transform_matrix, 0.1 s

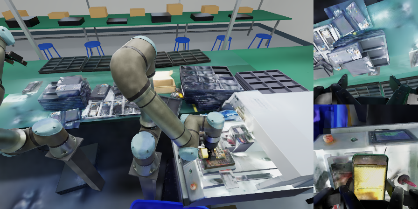R 114 -625 791, 3 -14 -99, 98 20 0, 70. L 252 542 1182, 49 1 -87, -2 100 0, 88. Camera -339 -409 1566, 71 15 -69, 20 -98 -1
right matrix: -0.194 0.981 0.026 0.114 0.971 0.196 -0.139 -0.625 -0.141 -0.002 -0.990 0.791; gripper: 0.070
left matrix: -0.873 -0.018 0.488 0.252 -0.016 1.000 0.008 0.542 -0.488 -0.001 -0.873 1.182; gripper: 0.088

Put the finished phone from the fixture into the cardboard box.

right matrix: -0.194 0.981 0.026 0.114 0.971 0.196 -0.139 -0.625 -0.142 -0.002 -0.990 0.807; gripper: 0.030
left matrix: -0.873 -0.017 0.488 0.252 -0.015 1.000 0.008 0.542 -0.488 -0.001 -0.873 1.182
